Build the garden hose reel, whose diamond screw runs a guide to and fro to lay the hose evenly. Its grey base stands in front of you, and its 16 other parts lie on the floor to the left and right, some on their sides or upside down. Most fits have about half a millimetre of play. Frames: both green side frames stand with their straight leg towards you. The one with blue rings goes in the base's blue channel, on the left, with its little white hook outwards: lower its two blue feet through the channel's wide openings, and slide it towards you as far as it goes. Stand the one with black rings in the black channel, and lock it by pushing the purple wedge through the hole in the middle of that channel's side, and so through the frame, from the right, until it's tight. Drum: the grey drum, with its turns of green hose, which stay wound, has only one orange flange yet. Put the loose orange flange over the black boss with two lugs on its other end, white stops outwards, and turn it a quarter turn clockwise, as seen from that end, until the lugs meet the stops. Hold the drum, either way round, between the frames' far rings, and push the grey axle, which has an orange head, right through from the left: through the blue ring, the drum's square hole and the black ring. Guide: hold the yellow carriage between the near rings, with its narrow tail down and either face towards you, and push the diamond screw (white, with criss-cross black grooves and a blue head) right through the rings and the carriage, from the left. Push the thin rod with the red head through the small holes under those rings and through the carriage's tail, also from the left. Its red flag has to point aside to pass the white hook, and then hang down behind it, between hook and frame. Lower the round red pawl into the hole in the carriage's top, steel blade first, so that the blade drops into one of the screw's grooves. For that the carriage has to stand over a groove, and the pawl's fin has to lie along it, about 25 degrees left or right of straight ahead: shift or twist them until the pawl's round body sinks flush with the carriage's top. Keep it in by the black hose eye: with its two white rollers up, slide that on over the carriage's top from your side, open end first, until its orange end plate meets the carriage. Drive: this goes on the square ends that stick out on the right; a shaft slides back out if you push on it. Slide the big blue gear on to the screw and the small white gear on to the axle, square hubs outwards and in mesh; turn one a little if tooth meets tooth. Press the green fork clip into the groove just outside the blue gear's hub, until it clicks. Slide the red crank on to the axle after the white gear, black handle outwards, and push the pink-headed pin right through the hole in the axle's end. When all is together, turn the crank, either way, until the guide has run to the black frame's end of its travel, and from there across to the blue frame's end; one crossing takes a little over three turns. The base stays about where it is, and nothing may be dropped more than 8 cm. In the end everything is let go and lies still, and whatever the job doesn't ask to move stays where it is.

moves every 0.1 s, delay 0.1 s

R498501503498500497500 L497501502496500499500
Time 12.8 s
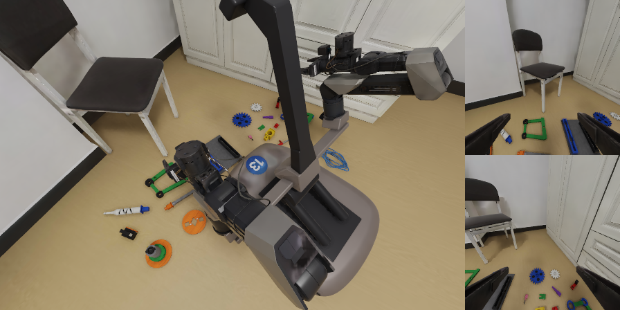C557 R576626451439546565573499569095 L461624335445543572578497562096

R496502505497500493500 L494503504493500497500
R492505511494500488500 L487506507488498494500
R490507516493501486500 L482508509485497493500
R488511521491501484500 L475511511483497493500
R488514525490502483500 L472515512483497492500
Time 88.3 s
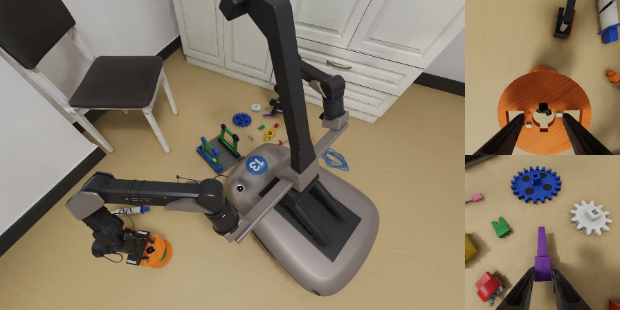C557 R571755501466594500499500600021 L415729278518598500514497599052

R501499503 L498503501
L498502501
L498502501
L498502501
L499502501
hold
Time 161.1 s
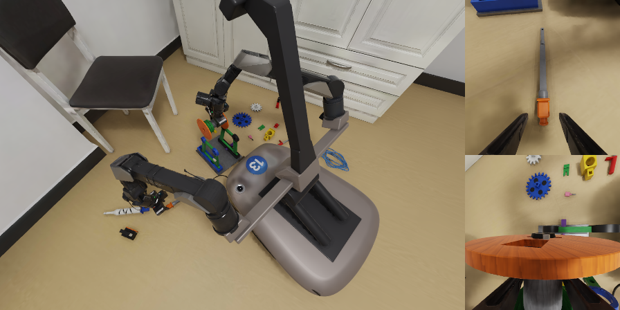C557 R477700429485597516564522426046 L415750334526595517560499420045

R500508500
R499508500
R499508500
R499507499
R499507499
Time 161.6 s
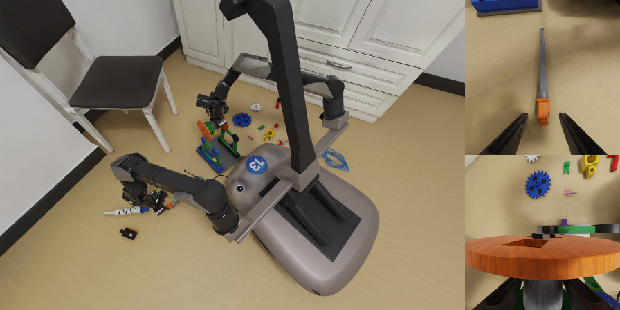C557 R477703430485597517564522426046 L415750334526595517560499420045

R498507499
R499507499
R499508499
R499508499
R499507499
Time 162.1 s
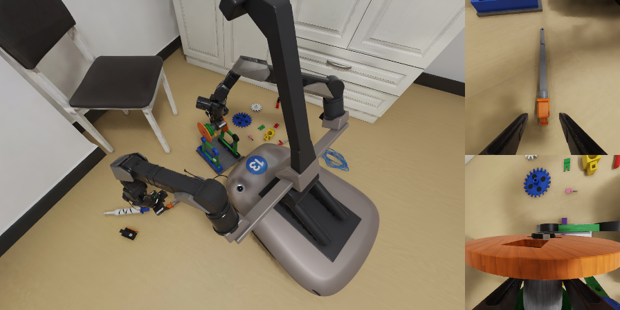C557 R476706429485597517564523426046 L415750334526595517560499420045

R500507499
R500508499
R500506500
R500506500
R499507500
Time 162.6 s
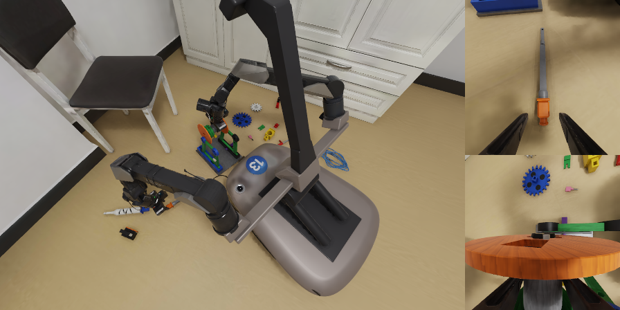C557 R477709429485597517564522426046 L415750334526595517560499420045

R499506500
R500507500
R500507499
R499505499
R499506500
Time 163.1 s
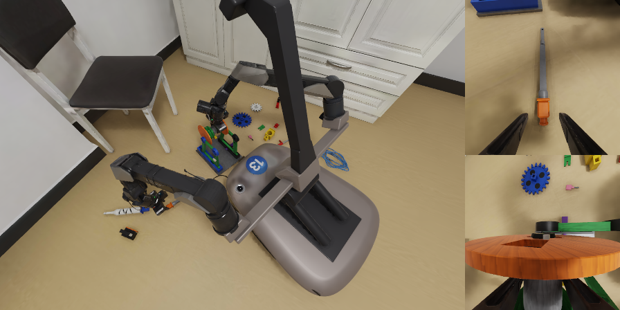C557 R477712429485597517564522426046 L415750334526595517560499420045

R499507500
R500506500
R501507499
R500507499
R500506500
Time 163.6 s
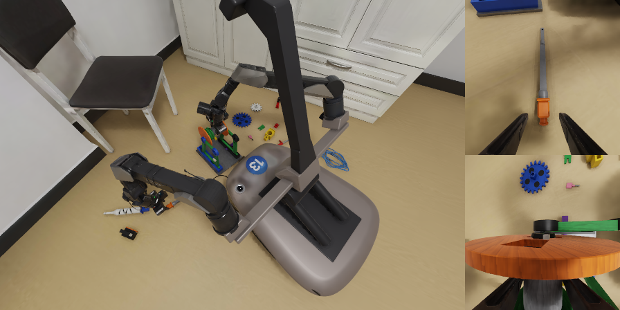C557 R476714429485597517564523426046 L415750334526595517560499420045

R500507500
R499508500
R499507500
R500507499
R500508499
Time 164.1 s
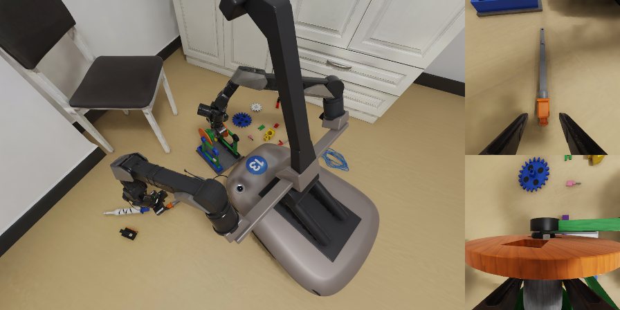C557 R477717429485597517564522426046 L415750334526595517560499420045

R499507500
R500504500
hold
hold
hold
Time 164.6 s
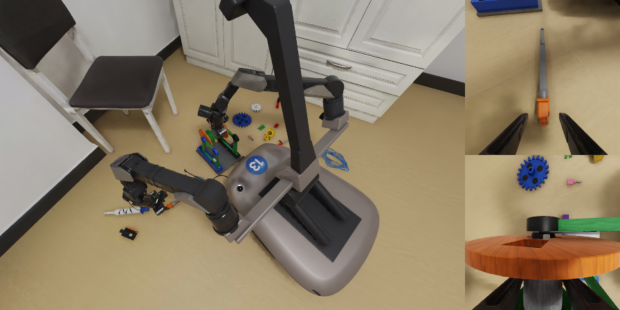C557 R477719429485597517564522426046 L415750334526595517560499420045

L502508501
L503517502
L505523501500500501500
L508525500
L508521499
L506517499
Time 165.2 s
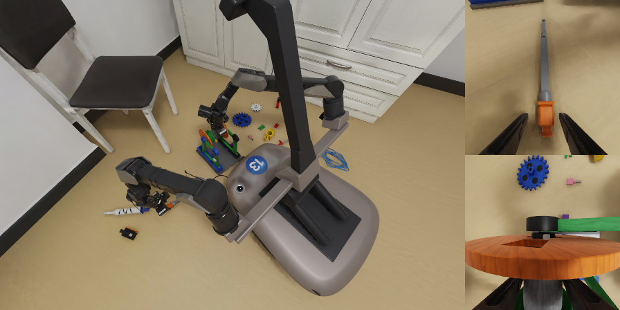C557 R477719429485597517564522426046 L416758336524595518560500420045

L504512498
L503509498
L502505499
L501503499
L501502499500500499460
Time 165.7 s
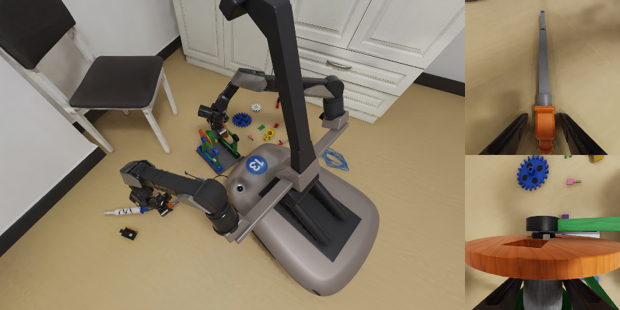C557 R477719429485597517564522426046 L417762336524595518559501420045

L501501499500500500460
L501501498500500500469
L501501498500500500479
L500501499500500500479
L500501499500500500479
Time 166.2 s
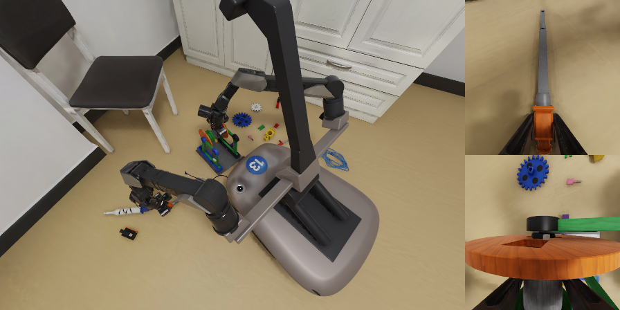C557 R477719429485597517564522426046 L417762336524595518559500420022

hold
L501501498
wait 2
L502498498
L502495497
L501483498
L498471500
L491475503
L488485506
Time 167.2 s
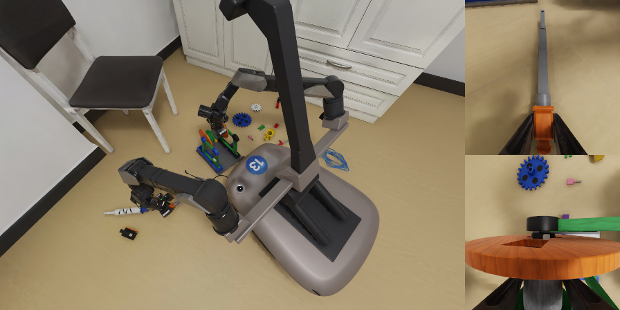C557 R477719429485597517564522426046 L419756334526595518560499420022

L492493504
L496496502
L497497502
L497497501
L497498501
L497498501
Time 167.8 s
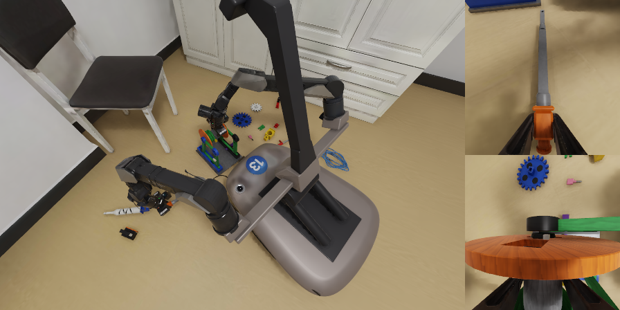C557 R477719429485597517564522426046 L418755335525595518559500420022

L498499501
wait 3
L500492500
L500483501
L493475515500499500490
L486471530500498500490
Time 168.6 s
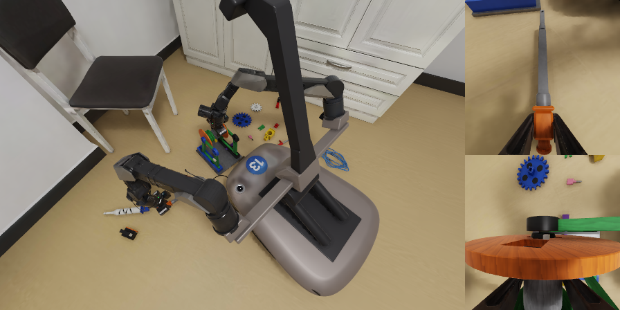C557 R477719429485597517564522426046 L417749336526595518561498421022

L484468540501498500490
L484466546502499500490
L487464545502498499490
L489463544
L492461544502499499490
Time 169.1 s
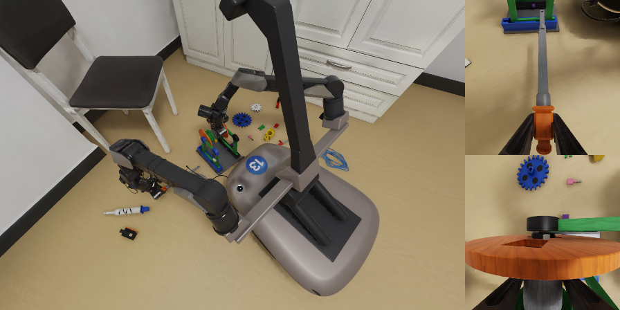C557 R477719429485597517564522426046 L412735353527594520564498423022

L494460543502498499490
L498463540
L502466538502499500490
L508479528
L510491518
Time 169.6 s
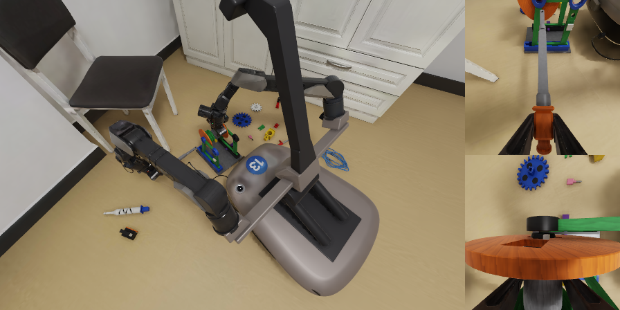C557 R477719429485597517564522426046 L411720370528593523567498426022

L510498510
L511501506
L507501504
L505500506
L505499507
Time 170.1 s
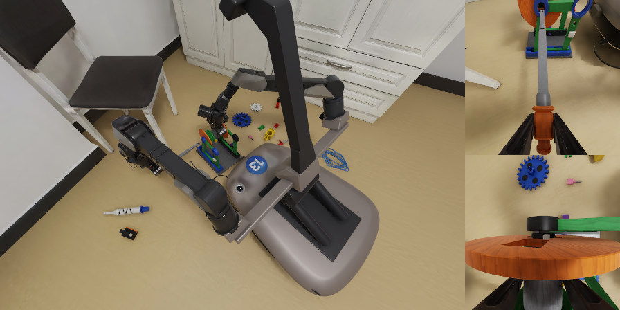C557 R477719429485597517564522426046 L414719372528593523567498426022

L505499506
L505499506
L505499506
L505500506
L504500504
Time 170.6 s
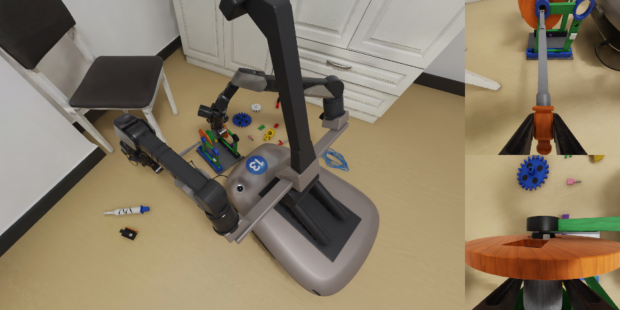C557 R477719429485597517564522426046 L416719374528593523567499425022

L502500502
L502500501
L502500501
L502500501
L501500502
hold
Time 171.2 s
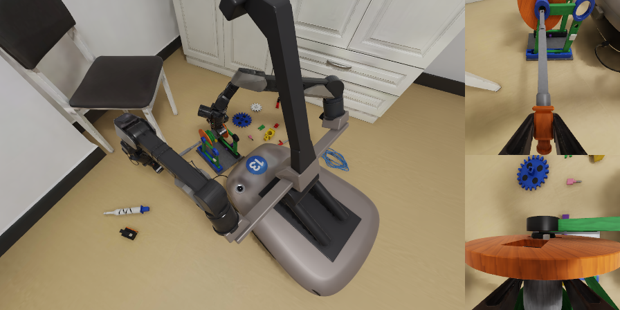C557 R477719429485597517564522426046 L416719375528593523566498425022

hold
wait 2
L502501502500501501490
L504501504499501502490
L504500505
L504499505
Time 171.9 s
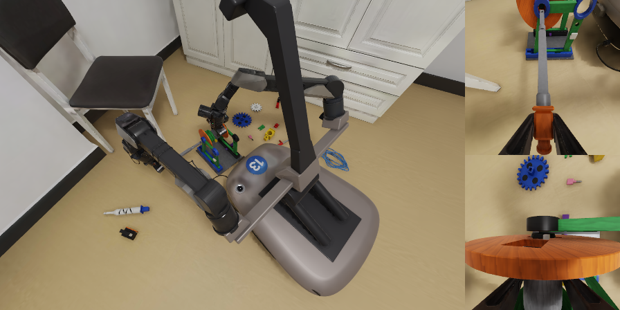C557 R477719429485597517564522426046 L417719376527594522566499425022

L502499503
L502500502
L504500503
L505500505
L505499505
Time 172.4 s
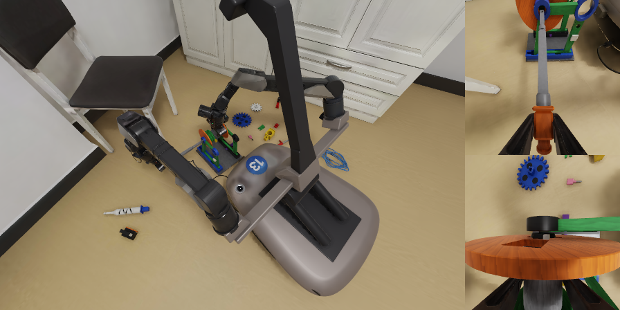C557 R477719429485597517564522426046 L419719377526594522566499425022

L505499505
L505500505
L504500504
L505500504
L505500504
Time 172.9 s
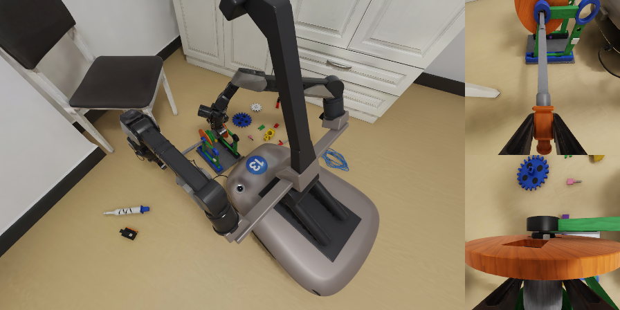C557 R477719429485597517564522426046 L421719380526594522566499425022

L505499504
L505499505
L505499505
L504500505
L504500504
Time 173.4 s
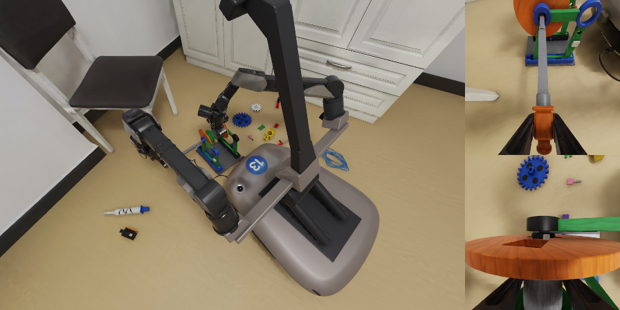C557 R477719429485597517564522426046 L424719382527594522566499425022

L505500504
L505500504
L505500505
L505499505
L505499504
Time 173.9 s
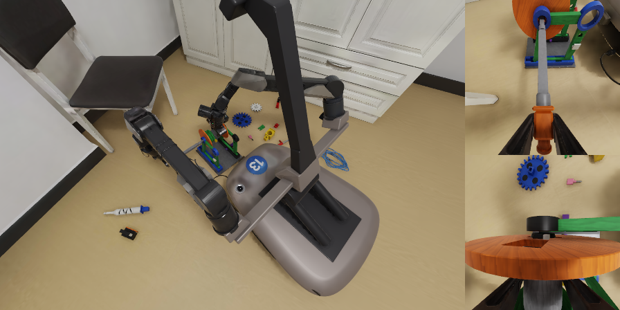C557 R477719429485597517564522426046 L426719384526594522566499425022

L505499504
L505500505
L504500505
L505500505
L505500504
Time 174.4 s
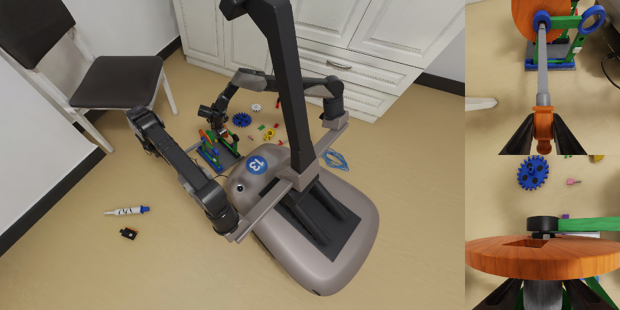C557 R477719429485597517564522426046 L428719386526594522566499425022

L505500504
L505500504
L505499505
L504499504
L504500504
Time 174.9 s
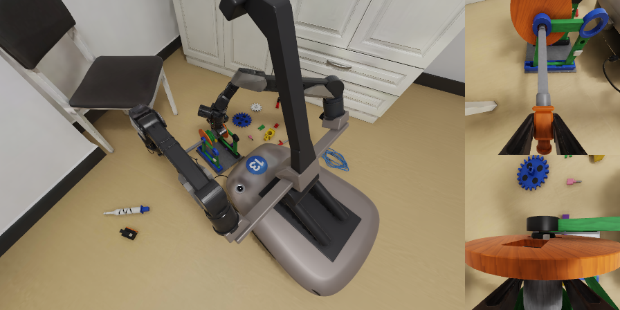C557 R477719429485597517564522426046 L430719388527594522566499425022

L503500503
L502500502
hold
hold
hold
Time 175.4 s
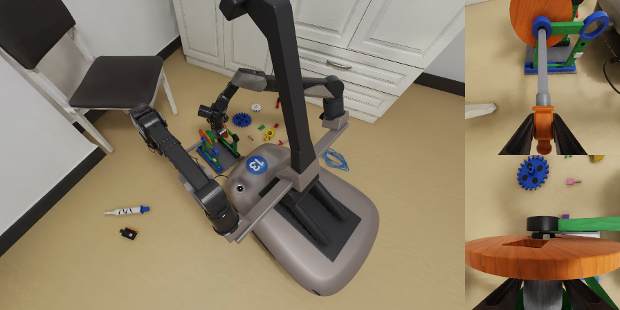C557 R477719429485597517564522426046 L431719388526594522566499425022

L502500501500500500507
L504500504
L506500505
L506500506
L507500506
L507500506
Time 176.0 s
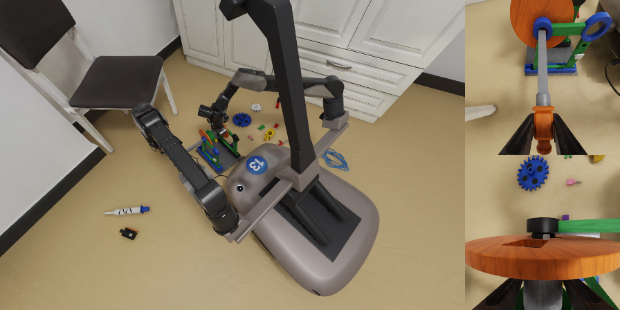C557 R477719429485598517564522426046 L433719390526594521566499425022

L508500507
R499500500500500501490 L510499508502501498500
R500500500500499501490 L512498510503501497500
R500499500499499502490 L513498512504502497500
R501499500 L513498513503502498500
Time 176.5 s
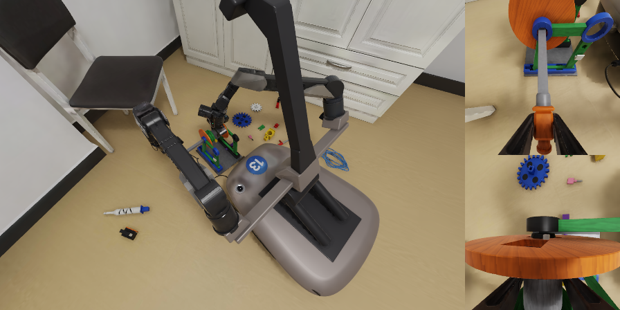C557 R477719429483597516564523426046 L435719392527594522566499425022

R502499500 L509499509
L507500506
L507500505
L507500505
L507500505
